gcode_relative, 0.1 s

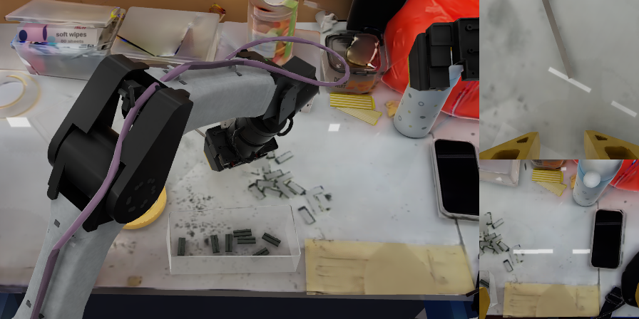R 275 -273 313, 49 0 -87, 1 -100 1, 94. L 368 2 28, 29 30 -91, 48 -87 -14, 28. Camera -119 -1 707, 58 -2 -82, -2 -100 2

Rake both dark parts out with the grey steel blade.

T2 G91 G1 X0.2 Y0.0 Z-1.0 A2.2 B-3.4 C1.4 S28.7
